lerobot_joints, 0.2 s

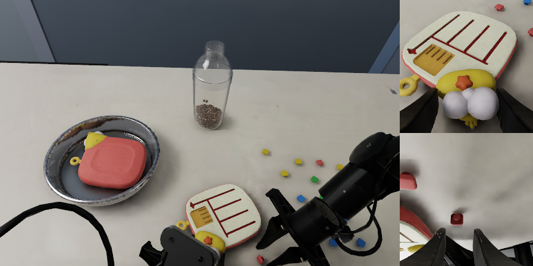R joints 15 103 -36 47 55 41, 165 -128 33, -24 56 -79, -93 -37 2, 25. L joints -83 120 -34 -65 -51 9, 170 -19 23, 73 -42 -54, -50 -87 -1, 57. Camera 0 7 509, 68 -2 -73, 3 -100 4
{"right_j1.pos": 15.2, "right_j2.pos": 103.3, "right_j3.pos": -35.5, "right_j4.pos": 47.4, "right_j5.pos": 55.1, "right_j6.pos": 41.0, "right_grip.pos": 25, "left_j1.pos": -83.3, "left_j2.pos": 120.0, "left_j3.pos": -33.8, "left_j4.pos": -64.9, "left_j5.pos": -51.2, "left_j6.pos": 8.9, "left_grip.pos": 57}

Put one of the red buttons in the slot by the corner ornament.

{"right_j1.pos": 15.4, "right_j2.pos": 102.7, "right_j3.pos": -36.6, "right_j4.pos": 46.5, "right_j5.pos": 56.3, "right_j6.pos": 41.2, "right_grip.pos": 26, "left_j1.pos": -83.3, "left_j2.pos": 120.0, "left_j3.pos": -33.8, "left_j4.pos": -64.9, "left_j5.pos": -51.2, "left_j6.pos": 8.9, "left_grip.pos": 16}
